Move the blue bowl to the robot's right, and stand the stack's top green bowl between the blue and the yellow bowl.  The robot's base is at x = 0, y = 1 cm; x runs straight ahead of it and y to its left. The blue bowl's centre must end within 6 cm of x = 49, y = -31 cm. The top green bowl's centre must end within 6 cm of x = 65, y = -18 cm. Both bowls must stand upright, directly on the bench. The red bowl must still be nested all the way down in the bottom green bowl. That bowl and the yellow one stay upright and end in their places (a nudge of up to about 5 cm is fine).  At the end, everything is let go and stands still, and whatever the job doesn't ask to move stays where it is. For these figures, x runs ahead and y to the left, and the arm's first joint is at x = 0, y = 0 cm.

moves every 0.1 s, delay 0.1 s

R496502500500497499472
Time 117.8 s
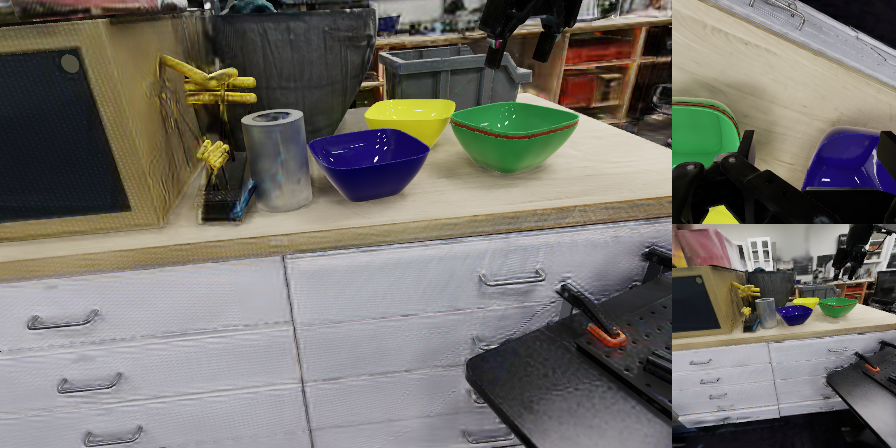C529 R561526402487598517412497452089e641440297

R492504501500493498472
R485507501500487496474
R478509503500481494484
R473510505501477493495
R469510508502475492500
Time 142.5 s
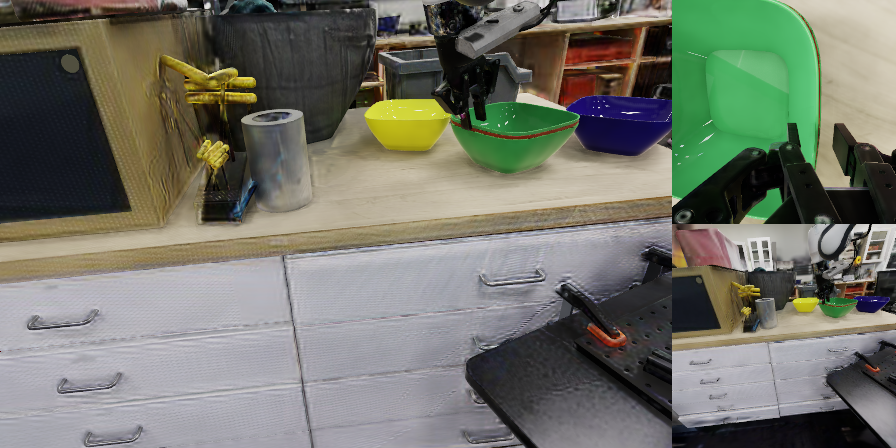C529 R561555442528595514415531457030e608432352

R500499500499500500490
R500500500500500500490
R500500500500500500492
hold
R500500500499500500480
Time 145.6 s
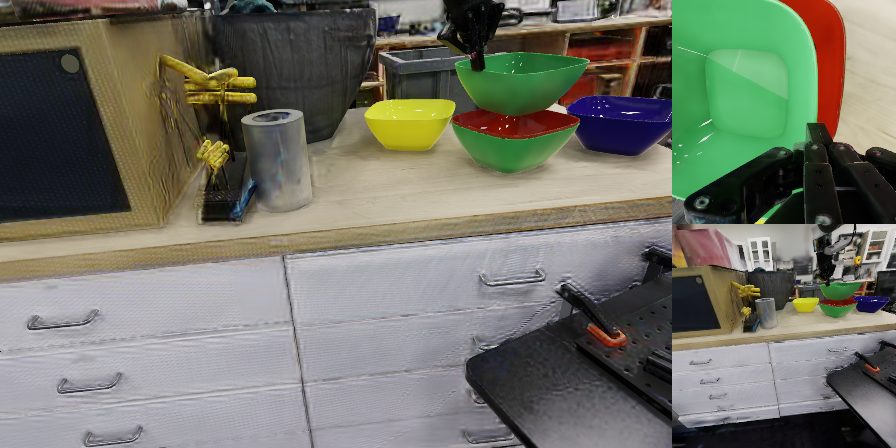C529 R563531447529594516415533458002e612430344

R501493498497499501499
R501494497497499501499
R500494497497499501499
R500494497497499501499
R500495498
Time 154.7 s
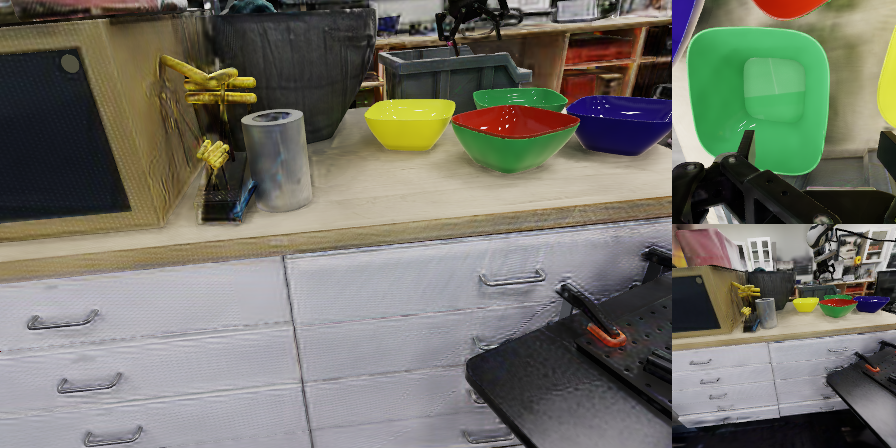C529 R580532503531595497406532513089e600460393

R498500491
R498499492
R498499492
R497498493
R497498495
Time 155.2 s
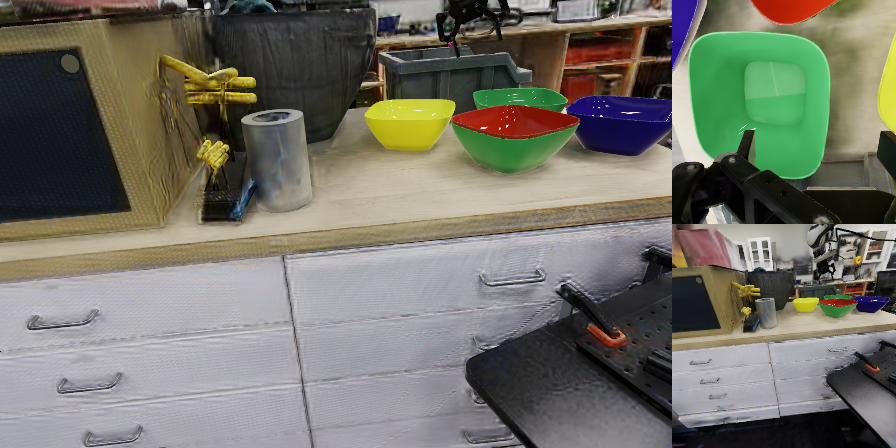C529 R580532502531595496406532513089e600459393

R498499498
hold
R500502503
R501502504
R501502503
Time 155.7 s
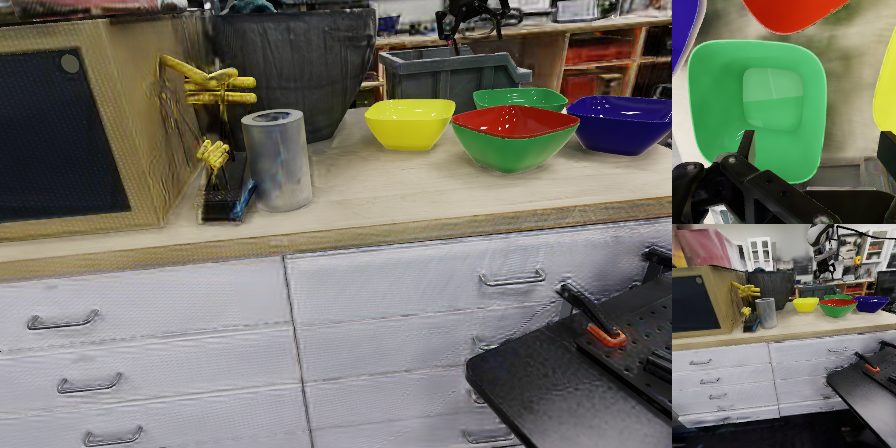C529 R579532500530595496406531513089e601458391

R500501503
R500500502
hold
hold
hold
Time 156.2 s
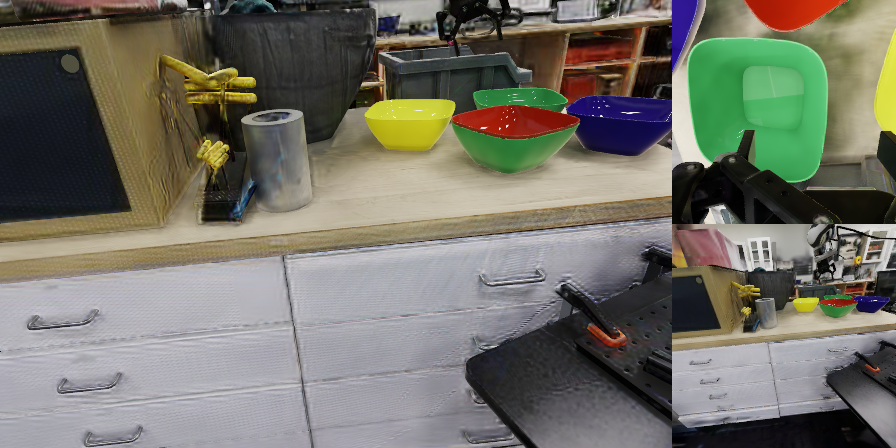C529 R579532501530595496406531513089e601458391

hold
hold
hold
hold
hold
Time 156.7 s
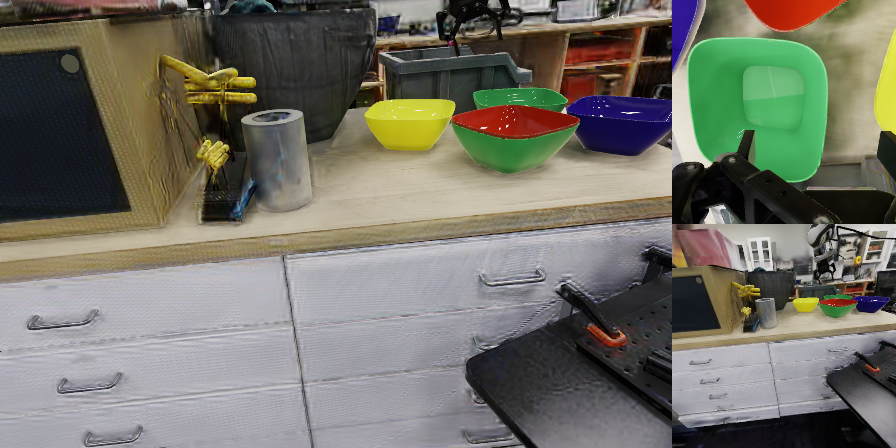C529 R579532501530595496406531513089e601458391

hold
hold
hold
hold
hold
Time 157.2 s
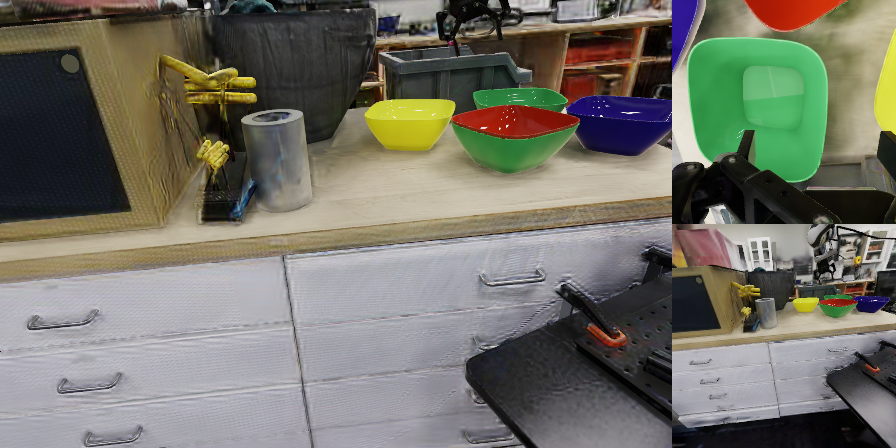C529 R579532501530595496406531513089e601458391

done
